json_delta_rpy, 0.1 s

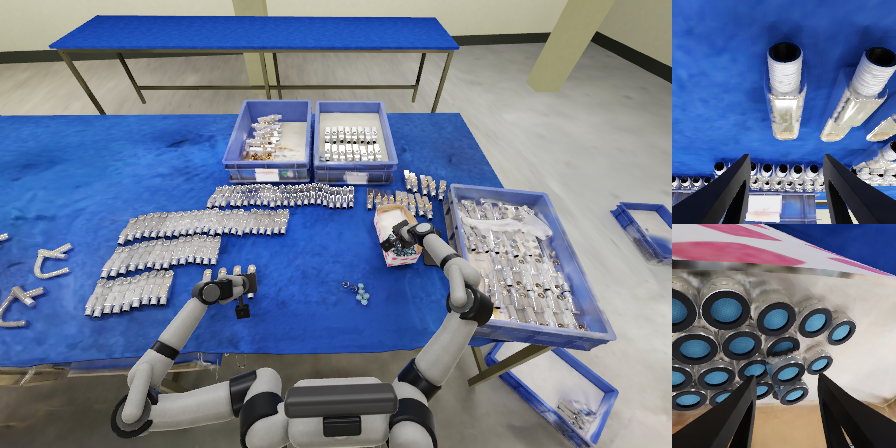R 611 -293 73, 38 -6 -92, 82 48 31, 39. L 430 308 79, 54 6 -84, -11 99 -1, 45. Camera -69 18 1013, 63 -3 -77, -4 -100 2

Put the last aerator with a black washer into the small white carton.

{"right": {"position": {"x": 0.3, "y": -0.5, "z": 0.2}, "rotation": {"roll": -0.1, "pitch": -0.1, "yaw": -0.1}, "grip": 0.48}, "left": {"grip": 0.51}}
